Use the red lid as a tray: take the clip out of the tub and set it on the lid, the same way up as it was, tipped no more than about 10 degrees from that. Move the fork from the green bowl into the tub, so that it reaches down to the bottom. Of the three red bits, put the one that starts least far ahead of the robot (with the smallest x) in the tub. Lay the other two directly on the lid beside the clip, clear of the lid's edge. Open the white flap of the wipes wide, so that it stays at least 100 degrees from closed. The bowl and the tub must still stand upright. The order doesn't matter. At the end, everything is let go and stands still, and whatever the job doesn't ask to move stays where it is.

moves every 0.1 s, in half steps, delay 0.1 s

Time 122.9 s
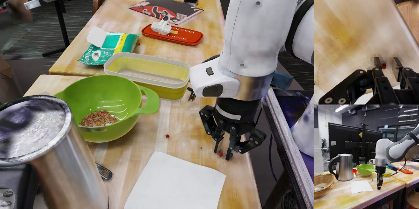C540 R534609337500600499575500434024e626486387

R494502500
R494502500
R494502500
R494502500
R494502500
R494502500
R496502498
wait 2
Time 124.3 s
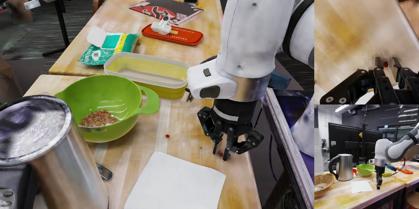C540 R533609336500600500575500434016e625486386

R503502500500500500489
R503502500500500500495
R503502500500500500495
R503502500500500500495
R503502500
R503502500
R503502500
R503502500
R503502500
R503502500
R503502500
R503502500
R503502500
R503502500
R503502500
R503502500
R503502500
R503502500
R504502502
R503502500
R503502500
R504484502
R504466502
R496436511500494500495
R488406520500488500495
R466382550500482500495
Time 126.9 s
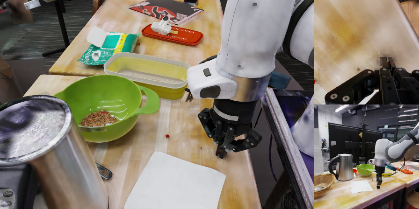C540 R533608337500600500576500435006e626486387

R447370576500480500495
R437388593500482500495
R437410595499486498495
R441430592500488497495
R459448563502490496495
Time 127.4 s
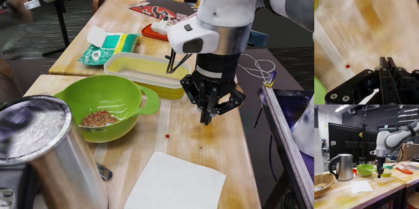C540 R523593349499600499583500444006e629486390

R458458562503490497495
R452462564503490497495
R442464577503490497495
R452466564502494496495
R450466568502494496495
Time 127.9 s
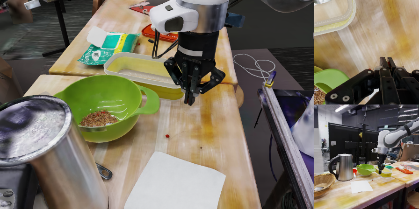C540 R516590359498600499586501449006e627486390

R447466571503492495495
R441464579503490495495
R452466564503492495495
R449466567502492496495
R447466571502490496495
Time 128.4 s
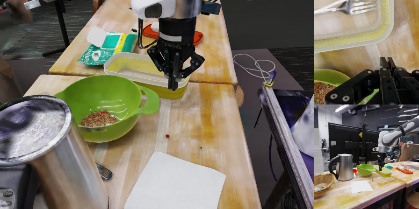C540 R507589371499600499589501453006e621486389

R441464579502490496495
R455466564502492496495
R455468561502494496495
R460468552502494496495
R460468549500494494495
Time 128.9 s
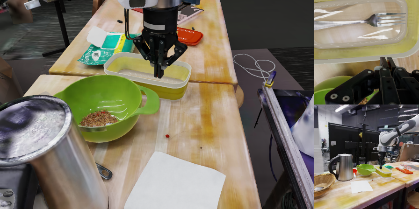C540 R499588382498600500591501459006e614486388

R463468547499494496495
R473468536
R478468529
R481468521
R483468520496500495495
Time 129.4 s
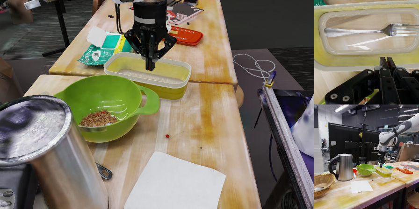C540 R493587389498600501593502462006e609486387

R483468517
R483470517496498495495
R484470516
R486470514
R491470511495500497495
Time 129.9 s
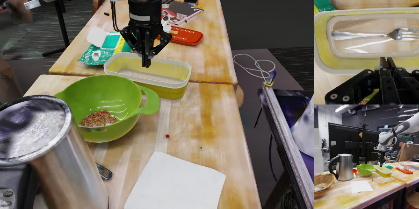C540 R491587393499600502593502464006e607487387

R494470505495502497495
R497470503495502497495
R498470501495502497495
R498470501495502497495
R498470501495502497495
R498470501495502497495
R498470501495502497495
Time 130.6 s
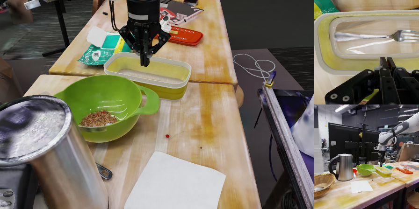C540 R490586393499600502593502464006e606487387

R498474501
R499484498
R500494497
R502500496
R502504496
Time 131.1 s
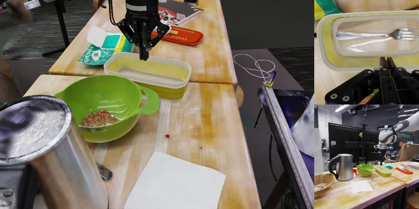C540 R490582394500600500593500464006e606487387

R502504496
R502504496
R500504497
R500504497
R500504497
R500502497
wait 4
R500520500
R500538500
R500564500
R498584501
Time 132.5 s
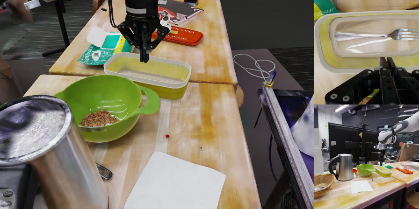C540 R490585394502600500593498463006e605487387

R497592500
R497586500
R497574500
R497558500500500506495
R498546501498500507495
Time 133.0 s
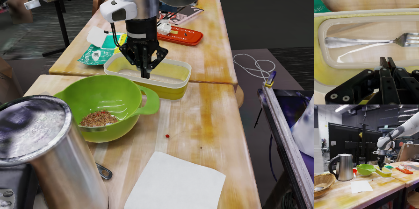C540 R490599394503600500593497463006e599488385

R498536501498500507495
R500530503499500508495
R500528503501500507495
R500528503500500506495
R500528500
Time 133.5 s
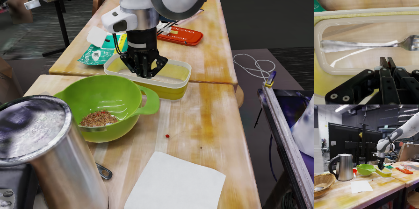C540 R490604394503600500593497463005e597489384

R498528501500500506495
R498522501500498506495
R498516501500498506495
R498510501500500506519
R498506501499500508519
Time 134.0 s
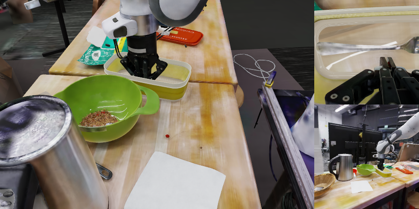C540 R490607394503600500593497463006e595490384

R498506501499500508517
R501506502498500507508
R503506500500500506500
R503506500
R501506502
R501506502
R501506502
R501506502
R501506502
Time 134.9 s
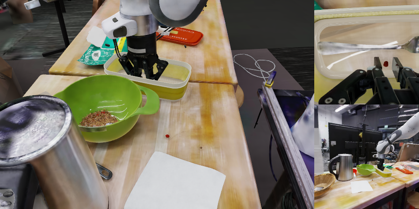C540 R489607394503600500593498463024e595490384

R504506502
R506504500
R508504501
R508504501
R508504501
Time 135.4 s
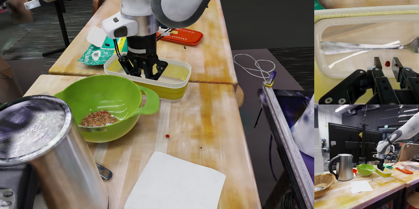C540 R489608394501600500593499463024e596489384

R508504501
R508504501
R508504501
R508504501
R508504501
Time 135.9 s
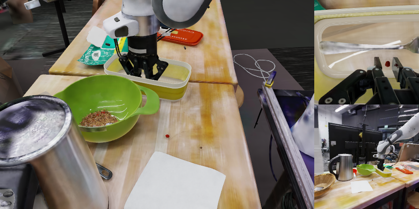C540 R489608394500600500593500463024e596489384

R507504502
R506504500
R506504500
R504504502
R504504502
R503504500
R503504500
R503504500
R503504500
R503504500
R503504500
R503486500
R503468500
R503438500
R503408500
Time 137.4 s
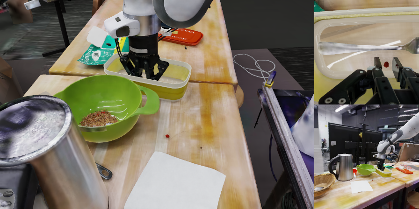C540 R490607394500600500593500463024e597489384

R500386500501508502500
R496376498500518503500
R498382488500534506500
R503394479498544507500
R512410464498550507500
